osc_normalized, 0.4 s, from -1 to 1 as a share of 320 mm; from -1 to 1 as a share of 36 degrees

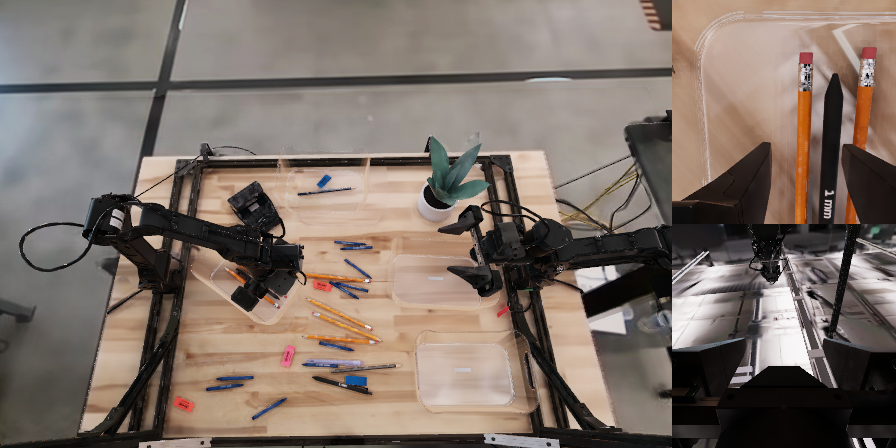R -13 -205 273, -7 96 29, -99 -9 6, 80. L -10 189 38, -5 -5 -100, -82 57 1, 33. Camera -307 7 1033, 42 1 -91, -1 -100 -2

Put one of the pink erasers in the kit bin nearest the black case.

[0.000, 0.000, 0.000, 0.000, 0.000, 0.000, -1.00, -0.111, 0.027, 0.100, 0.065, 0.071, 0.101, 0.16]
